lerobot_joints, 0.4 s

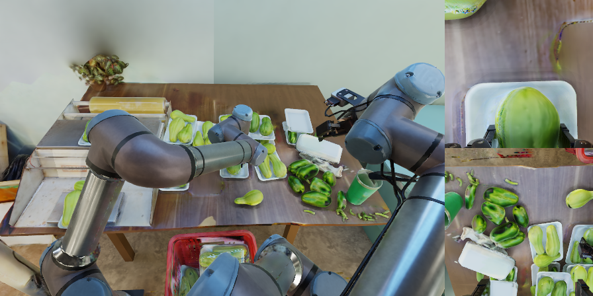R joints 44 -126 111 -94 -70 -40, 372 -370 420, 47 0 -88, 3 100 2, 88. L joints 43 -52 80 -116 -88 -41, 582 -105 48, 0 5 -100, 10 99 5, 65. Camera -128 -4 898, 69 -4 -72, -3 -100 3
{"right_j1.pos": 44.0, "right_j2.pos": -126.2, "right_j3.pos": 110.8, "right_j4.pos": -94.1, "right_j5.pos": -70.4, "right_j6.pos": -40.1, "right_grip.pos": 100, "left_j1.pos": 43.0, "left_j2.pos": -51.6, "left_j3.pos": 80.3, "left_j4.pos": -116.2, "left_j5.pos": -88.1, "left_j6.pos": -40.7, "left_grip.pos": 74}

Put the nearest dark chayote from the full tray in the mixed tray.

{"right_j1.pos": 44.0, "right_j2.pos": -126.2, "right_j3.pos": 110.8, "right_j4.pos": -94.1, "right_j5.pos": -70.4, "right_j6.pos": -40.1, "right_grip.pos": 100, "left_j1.pos": 43.0, "left_j2.pos": -54.8, "left_j3.pos": 77.4, "left_j4.pos": -110.3, "left_j5.pos": -88.1, "left_j6.pos": -40.7, "left_grip.pos": 74}
